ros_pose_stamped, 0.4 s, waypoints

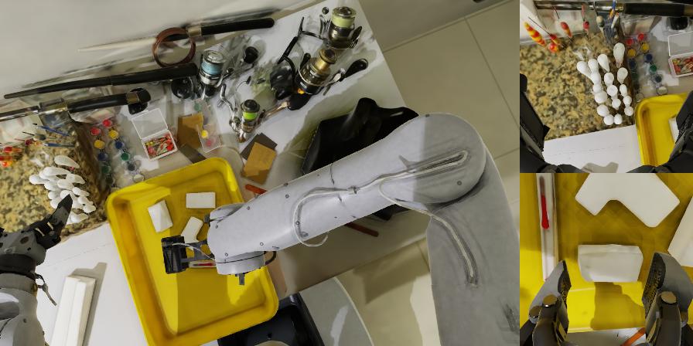R 284 -15 38, 4 21 -98, 98 -20 0, 71. L 460 242 231, 81 -14 -58, -17 -99 0, 121. Camera 298 -105 907, 9 -5 -99, -39 -92 1
right_pose: {position: {x: 0.2838, y: -0.0146, z: 0.0378}, orientation: {x: -0.771, y: -0.628, z: -0.080, w: 0.068}}
right_gripper: {position: 0.0711}
left_pose: {position: {x: 0.4599, y: 0.2415, z: 0.2305}, orientation: {x: 0.885, y: -0.076, z: 0.458, w: 0.037}}
left_gripper: {position: 0.1206}

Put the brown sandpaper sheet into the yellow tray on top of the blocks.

right_pose: {position: {x: 0.3236, y: -0.0679, z: 0.1023}, orientation: {x: -0.837, y: -0.542, z: -0.070, w: 0.041}}
right_gripper: {position: 0.0818}
